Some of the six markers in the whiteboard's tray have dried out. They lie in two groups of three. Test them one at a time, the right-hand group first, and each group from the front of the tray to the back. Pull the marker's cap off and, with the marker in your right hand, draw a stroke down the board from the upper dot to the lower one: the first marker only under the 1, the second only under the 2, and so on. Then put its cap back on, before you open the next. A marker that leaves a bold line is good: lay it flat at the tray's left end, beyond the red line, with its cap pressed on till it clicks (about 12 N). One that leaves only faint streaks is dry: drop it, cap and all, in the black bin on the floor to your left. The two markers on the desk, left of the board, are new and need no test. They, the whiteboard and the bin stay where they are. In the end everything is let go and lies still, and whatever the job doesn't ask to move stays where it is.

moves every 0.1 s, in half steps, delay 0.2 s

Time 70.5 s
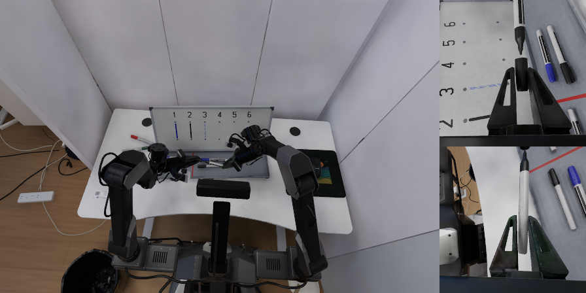C559 R509730365423563492527544586013 L481731372585535539485588454015

R511490502471538520490 L466480518
R509488507471538520490 L482488509
R506486510471538520490 L491494506
R504482516471540520490 L496496501
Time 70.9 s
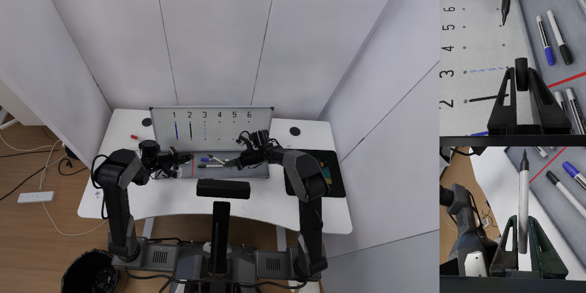C559 R510727365414551502540566564013 L474729375585535540486587453015

R501482519471540520490 L496496501
R499478526473538519490 L496496501
R497476531473538519490 L496496501
R496472538474538521490 L498498501
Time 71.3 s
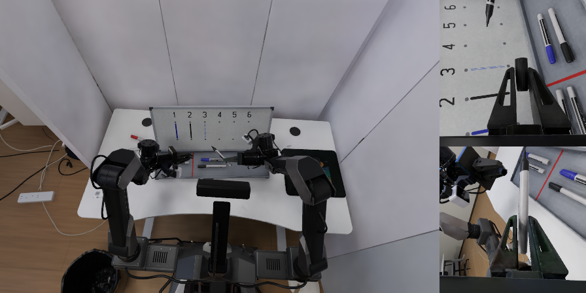C559 R510723369410539518543584533013 L473729375585535540486587453015

R492470540474538521490 L498498501
R492470546473538519490
R490470551473536519490
R491472549479530517490
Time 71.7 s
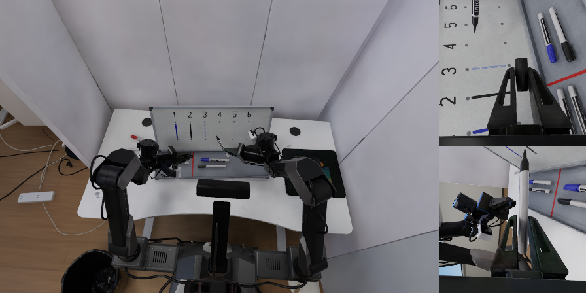C559 R510717378412532536535594502013 L473729375585535541486588454015

R492474544484524513490
R495488532490514506490
R499494524496506501490
R501502514
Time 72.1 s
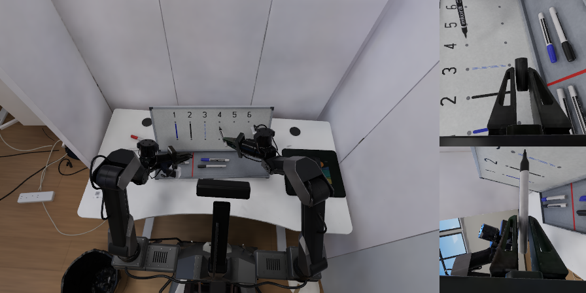C559 R509711387418529549522596482013 L473728375585535541486588454015

R502504506
R501506502
R501506502
R501506502
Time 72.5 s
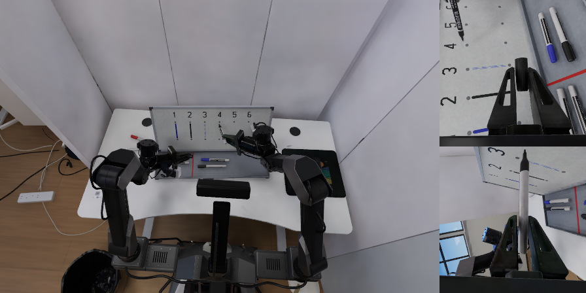C559 R508710388418528550522596481013 L473728375585535541486588454015

R501506502
R501504502
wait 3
R503504514
R506508526
R505510528
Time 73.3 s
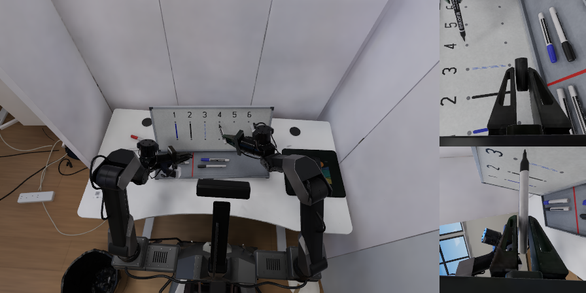C559 R508711389418529550522596480013 L473728375585535541486588454015

R501510523
R499510509
R500514500
R503536490
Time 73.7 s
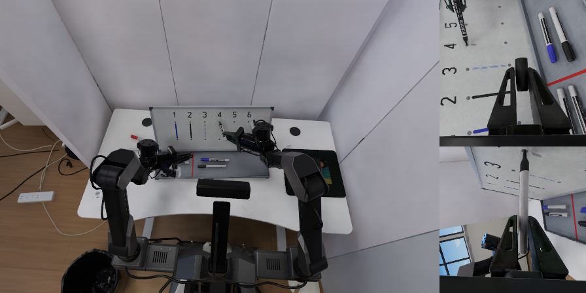C559 R509712393418529550521595480013 L473728375585535541486588454015

R502554484
R502572478
R501578476
R501580476
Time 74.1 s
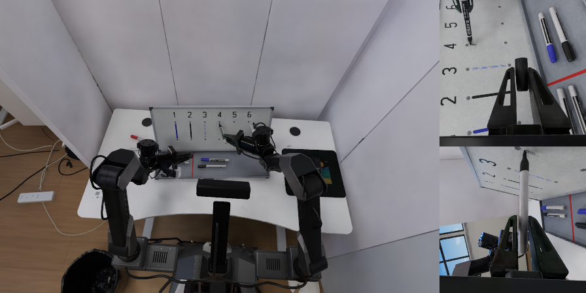C559 R509717392418526550520596483013 L473728375585535541486588454015

R503580475
R504572477
R503564481495502498490
R504542488
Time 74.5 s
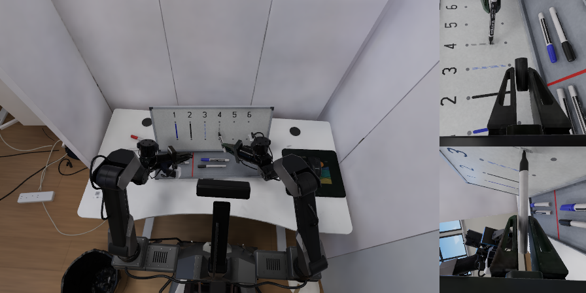C559 R509729388417526550520596483013 L473728375585535541486588454015

R505530491
R504508477
R504494460
R508490450512482491490
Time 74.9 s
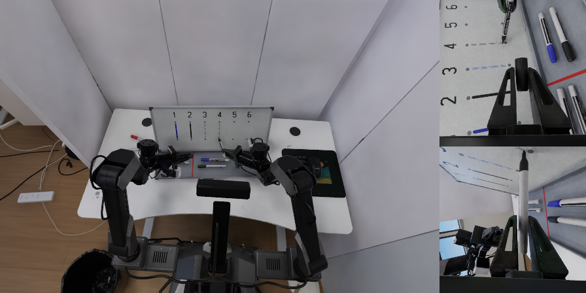C559 R509735385418528550521596481013 L473728375585535541486588454015

R511484451526466485490
R518494463527464481490
R518498469526464479490
R509492475529462480490
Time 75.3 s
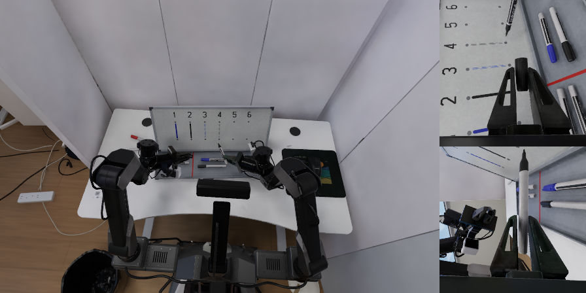C559 R511735376414530541531595496013 L473728375585535541486588454015

R505486481529462482490
R500484485529462480490
R499484486529462480490
R493480488529460482490
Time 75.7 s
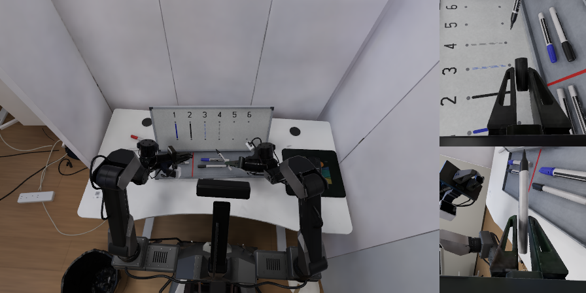C559 R513735370410538523543587526013 L473728375585535541486588454015

R489480489529460482490
R486480491529462480490
R484480491529462480490
R479484491527460481490 L517504495499504496490
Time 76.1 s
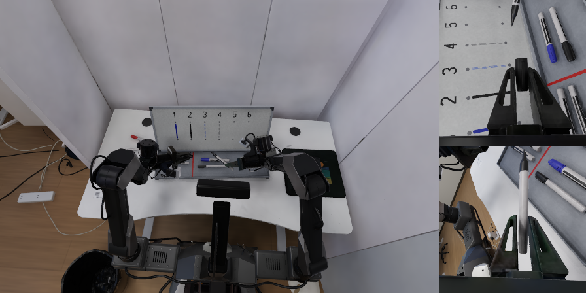C559 R512733367412548507543571557013 L473728375585535541486588454015

R479486491527462481490 L536508492498510494490
R480488493522468485490 L537510490498512494490
R483488494519474488490 L529514491496508495490
R488494496512484491490 L514508497
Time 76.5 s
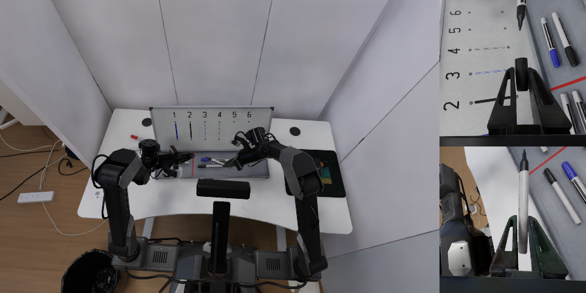C559 R509730366420559495532551580013 L476728375586532538487588455015

R491496495507490495490 L507508495
R495498498504494499490 L505504496
L506502498
L504502499
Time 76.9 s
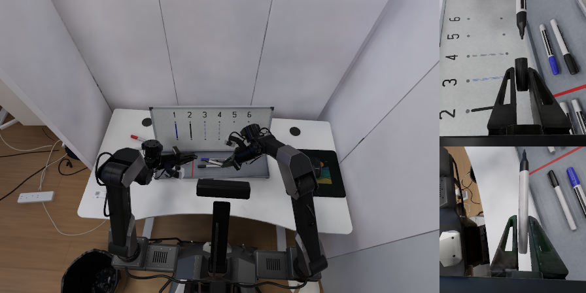C559 R507729365424564491526543586013 L478729375588531537487589455015

L504502499
hold
hold
hold
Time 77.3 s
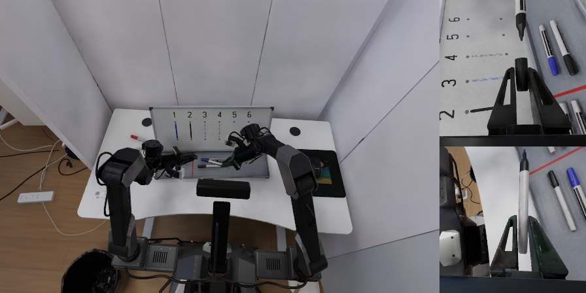C559 R507729365424564491526543587013 L478729375588531536487588455015

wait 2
L500500496501504502490
L502502493501506504490
L506502493
L510500498
L516502496
L519500495
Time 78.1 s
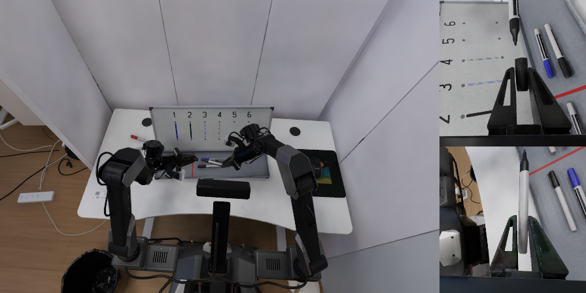C559 R507729365424564491526543587013 L479730373588533533485588454015

L527498492
L535498491
R498498501 L539498489
R494500502 L539496491
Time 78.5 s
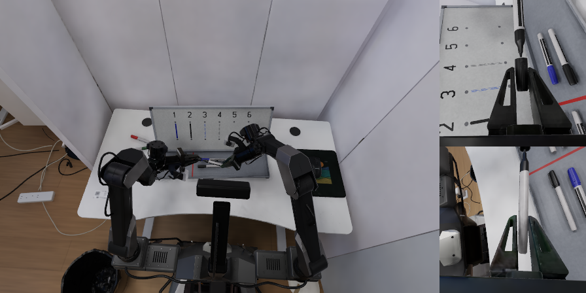C559 R507729365424564491526543587013 L484729372588532534485588456015

R486500503 L533498491
R481500505 L529500491
R478500504 L528500489
R475498503 L532496483501506497490
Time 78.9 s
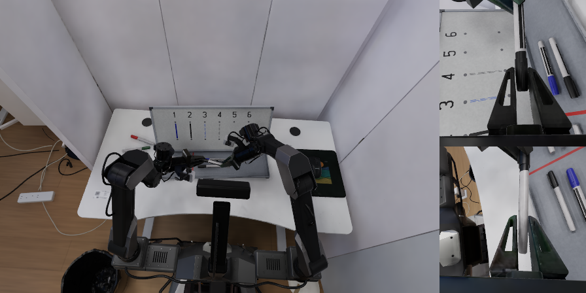C559 R507729365425565491527542586013 L489730372587533536485588454014

R477496501 L531492479503510497490
R475494497504496505490 L528490478502512495490
R476494499504496505490 L526490479500512496490
R476492499504496505490 L526490479502512495490
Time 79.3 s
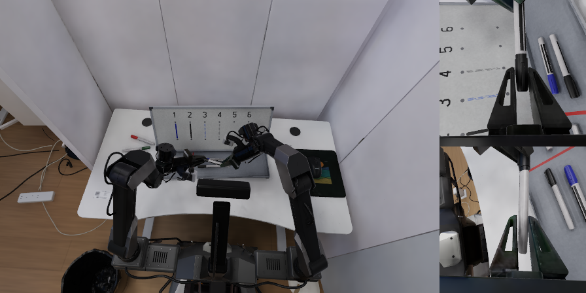C559 R507730366426567491529543585013 L489731373586534539486587454015

R476492499504496505490 L526490479503512497490
R476494499504496505490 L525490477503512497490
R475494497504496505490 L525490477500512496490
R475494497504496505490 L525490477500512496490
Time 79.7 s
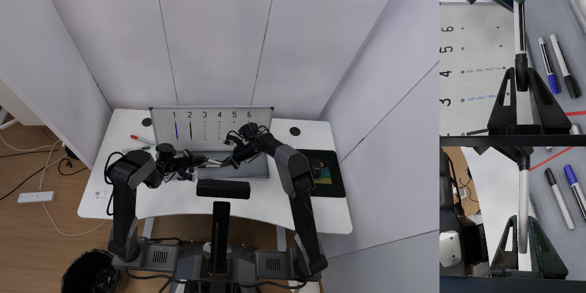C559 R507730366426567491529543585013 L489731373586534539486588454015

R477494496505496507490 L525490477500512496490
R475492497505496507490 L525490477501512497490
R476492499505496507490 L525490477501512497490
R476490499505496507490 L524492478500512496490
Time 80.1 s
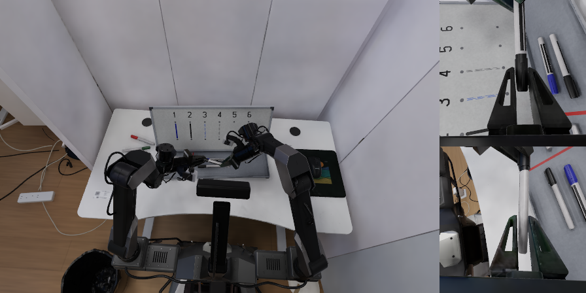C559 R507730366426567491529543585013 L489731373585535539486587453014

R476490499505496507490 L524490480502512495490
R491490495507496506490 L511490483502514495490
R507490491507496506490 L497490486502514495490
R504490494504496505514 L496492491501510497490
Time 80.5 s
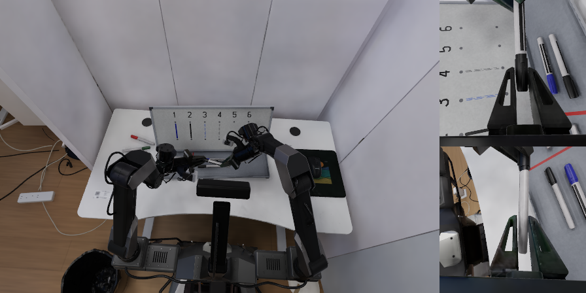C559 R507731366426567491529544585013 L490731372586534538486587453015

R502494499501498504513 L497494497
R501496502501500502510 L498496501
R500500500 L499496503
L499496503
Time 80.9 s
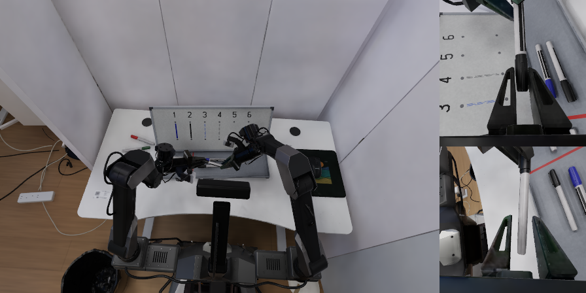C559 R507730365425565490526543587024 L490730370588533533485587454015

L499496503
R516486502 L487498505
R529476504 L473500508
R532482500 L445502519
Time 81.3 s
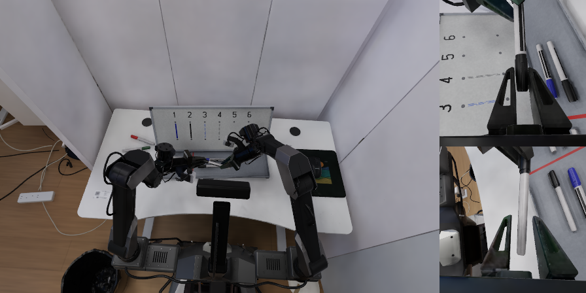C559 R507729365425565491526542587025 L490730370589533533485588455015

R525490499 L422502526
R496532529516488498500 L387494529493478498490
R472568565533474496500 L360488527489462498490
R462596568538470492500 L350484512486458497490
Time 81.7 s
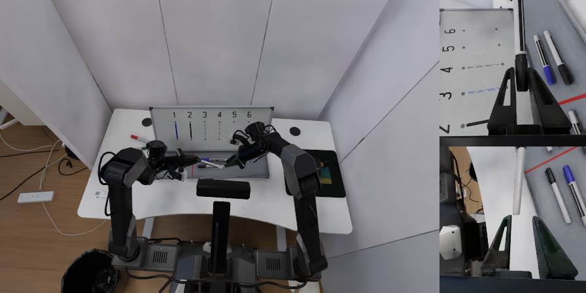C559 R511726366424565492524539589025 L479730373589532533485588454015

R469604553538472492500 L349484503486456497490
R478582530530476495500 L348486491486456497490
R486566518526480496500 L348488484486456497490
R493544509518486497500 L349492476487456499490
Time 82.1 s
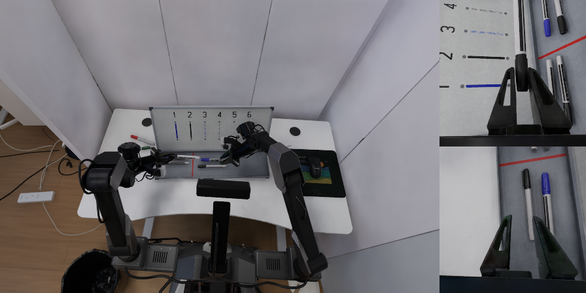C559 R506743377428570495506513599025 L453728375579535551500583444015

R496530500510492498500 L350494468487456499490
R499516498 L353496459486456497490
R500510496 L353498454487456499490
R499504498 L355500447487454499490
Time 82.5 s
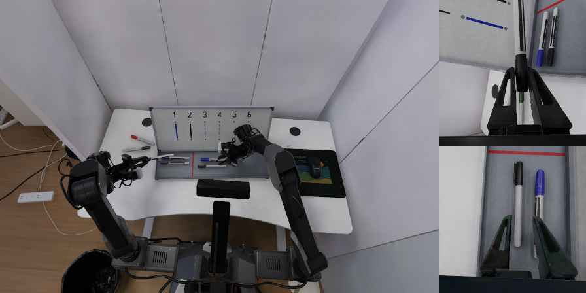C559 R505750380429571498497500600025 L425728369564540566517576437015

L357502442486454497490
L360508434485456495490
L363512429485456495490
L370520420484454493490
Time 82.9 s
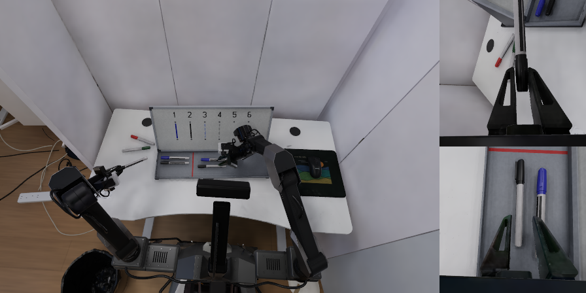C559 R505750380429571498497500600025 L400728358546546576533571438015

L374524414484454493490
L379528406484454491490
L384530401484456491490
L392534394484456491490
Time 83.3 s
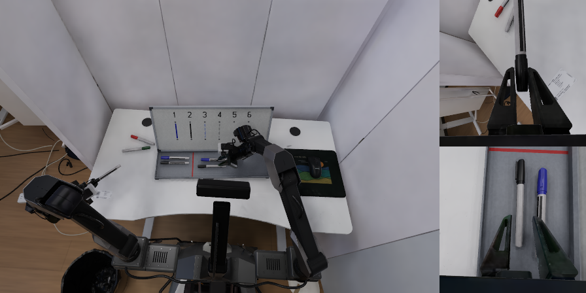C559 R505750379429571498497500600025 L377731343525552581551564443015

L399538391486456492490
L408542386487456494490
L415544381487456494490
L424548377486456492490
